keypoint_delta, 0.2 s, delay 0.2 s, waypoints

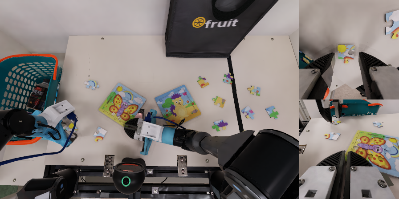R -89 564 52, -90 38 21, 22 -1 98, 4. L -325 559 36, 1 100 0, 77 -1 -64, 52. Camera 585, -1 96 28, 100 1 0

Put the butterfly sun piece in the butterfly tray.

R508516495510520500509521491 L499498501505502502498500507
